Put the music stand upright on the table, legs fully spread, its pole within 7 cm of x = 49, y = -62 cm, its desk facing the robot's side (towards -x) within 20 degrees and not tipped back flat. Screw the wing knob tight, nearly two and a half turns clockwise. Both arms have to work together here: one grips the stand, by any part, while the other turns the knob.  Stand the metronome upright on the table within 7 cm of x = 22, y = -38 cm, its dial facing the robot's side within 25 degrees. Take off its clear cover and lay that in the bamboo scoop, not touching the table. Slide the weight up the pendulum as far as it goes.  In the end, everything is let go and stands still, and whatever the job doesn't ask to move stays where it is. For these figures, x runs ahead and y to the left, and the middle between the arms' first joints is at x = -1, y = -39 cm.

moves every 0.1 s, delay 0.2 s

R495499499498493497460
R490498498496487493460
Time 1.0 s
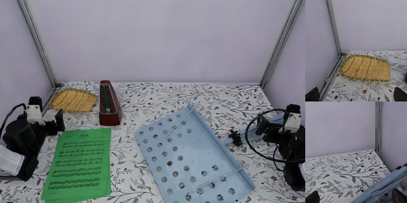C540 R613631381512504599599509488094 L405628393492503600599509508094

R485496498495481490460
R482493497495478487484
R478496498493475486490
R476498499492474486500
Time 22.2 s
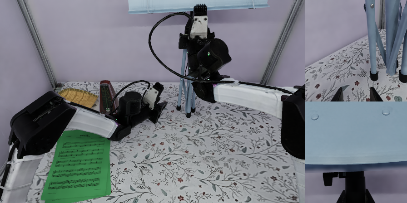C540 R537552418501449586600496496023 L515632408567516573572514432033

R506485488509499506490
R506485488509499506490
R507485488509499506490
R507485488509499506490
R506485488509499506490
R506486489508499506490
R506486489508499506490
R506486489508499506490
R506486489508499506490
R506486489508499506490
R506486489508499506490
R506487490507500505490
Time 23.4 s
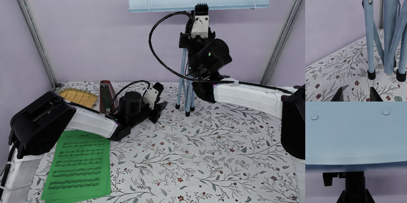C540 R537551418502447585600497496023 L515632408567516573572514432033

R505490492506500504490
R504493494505500503490
R503495496504500502490
R502496496503500502490
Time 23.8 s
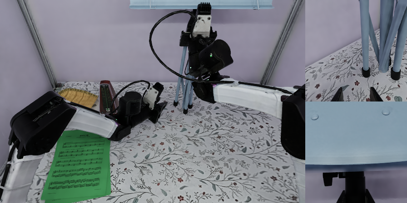C540 R538549416503444583600501496023 L515632408567516573572514432033

R502496497
R502496497
R502497497
R502497497 L510497505498500498500
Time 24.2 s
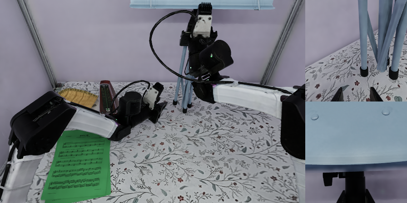C540 R538548416504443582600501496023 L515632408567516573572514432033

R502497497 L520495510497500497500
R502497497 L528493515496500496500
R502497497 L531503517494499496500
R502497498 L526522517491499499500
R501498498 L520532517490499502500
L512532512490499503500
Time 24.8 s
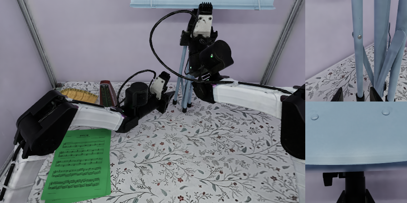C540 R539548415504442582600502496023 L524621412568508573572511432033

L509527512492499503500
L508523511493499502500
R499502501 L509522513494499501500
R499502501 L506525510494499502500
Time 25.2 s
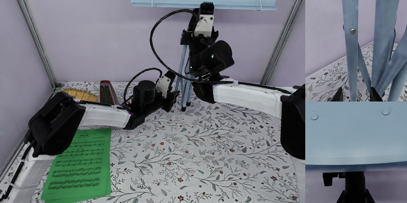C540 R539547415505441581600503497023 L528623416568511573572509431033

R499501501 L505527508494499502500
R500501501 L504526508494499502500
R499501501 L506523510495499502500
L506522510495499502500
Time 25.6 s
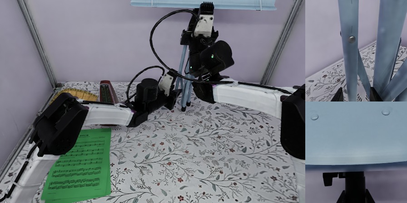C540 R539547415505441581600503497023 L530623418568511573572509431033

L505523510494499502500
L503524507494499502500
L502525505494499502500
L501525504495499502500
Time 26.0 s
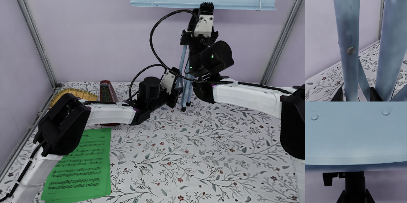C540 R539547415505441581600503497023 L532623420568511573572509432033

L500525503495500502500
L500524503495500501500
L500523503495500501500
L500523503495500501500
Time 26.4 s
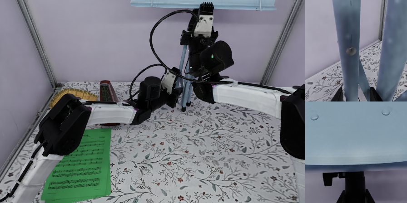C540 R539547415505441581600503496023 L532623420567512573573509432033

L500523503495500501500
L500523503495500501500
L501523503495500501500
L500521503496500501500
L500515503497499501500
L499510502
R501498499 L499508502
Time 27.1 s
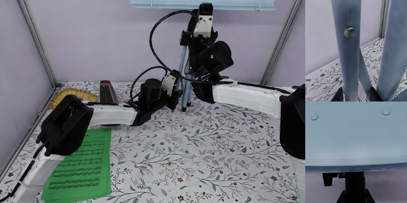C540 R539548415505442581600502496023 L533627421567514573573508432033

R501498499 L499508502
R501498499 L499508502
R501498499 L499508502
R501498499 L499508502
R501498499 L499508502
R501498499 L499507501
R501498499 L499507501
R501497499 L499506501
